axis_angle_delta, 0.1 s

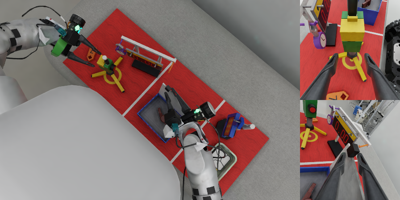R 288 24 176, 38 90 -22, 87 -26 42, 20. L 217 267 135, 26 -84 -48, -96 -29 0, 41. Camera 168 -14 795, 11 11 -99, 69 -72 0

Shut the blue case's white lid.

right position: -1.0 0.8 -0.1; rotation: -0.05 -1.00 0.00 2.4; gripper: 1.9
left position: 0.0 0.0 0.0; gripper: 4.1
